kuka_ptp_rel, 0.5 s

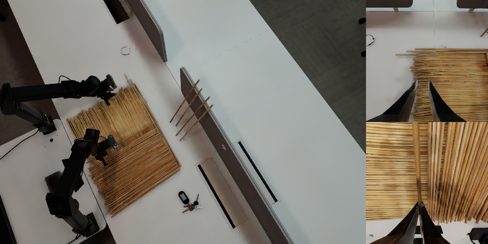R joints 54 114 90 -63 3 52, 227 4 67, 3 -1 -100, 4 -100 1, 5. L joints -7 92 65 -24 -4 -5, 424 263 117, 59 -1 -81, -1 -100 1, 25. Camera 542 -332 1303, 11 22 -97, 87 -49 -1

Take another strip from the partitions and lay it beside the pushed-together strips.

R: PTP_REL {A1 0.66, A2 0.65, A3 -0.46, A4 0.23, A5 -1.02, A6 0.92}
R: GRIP(0.0)
L: PTP_REL {A1 0.97, A2 -0.14, A3 -0.32, A4 1.03, A5 0.54, A6 0.78}
L: GRIP(25.6)
